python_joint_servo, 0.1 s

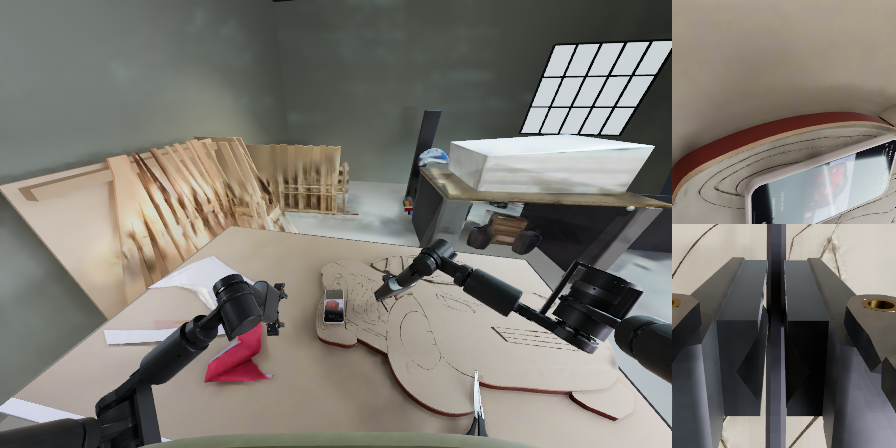R joints -26 79 26 -57 48 65 23, 696 -176 78, 45 16 -88, 31 -95 -2, 5. L joints -117 -93 144 -105 1 102 -144, 592 180 136, 50 -10 -86, 87 0 50, 76. Torso joints 382. Base. Camera 112 -1 751, 87 0 -50, 0 -100 0
right.servo_j([-0.456, 1.370, 0.459, -0.988, 0.830, 1.130, 0.404])
right.gripper.move(0.005)
left.servo_j([-2.048, -1.627, 2.517, -1.840, 0.011, 1.775, -2.507])
left.gripper.move(0.076)
torso.move(0.382)
base.move(0.000, 0.000, 0.000)

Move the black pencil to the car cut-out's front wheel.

right.servo_j([-0.485, 1.235, 0.407, -1.240, 0.815, 1.193, 0.570])
right.gripper.move(0.000)
left.gripper.move(0.078)
